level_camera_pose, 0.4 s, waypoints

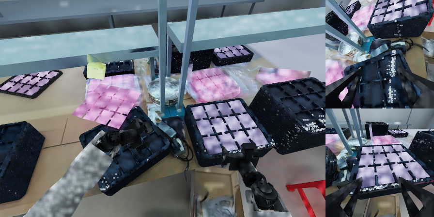R 312 607 284, 0 36 93, 100 -3 1, 90. L -77 610 366, 57 62 54, 40 36 -84, 89. Base. Head 0 50. Camera 809, 0 76 65, 100 0 0
R578652321500536593600497501090 L481652342557562554540536416089 B500500500 E500500

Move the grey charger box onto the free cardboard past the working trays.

R578652321500537593600497501089 L488654349557577527495536407089
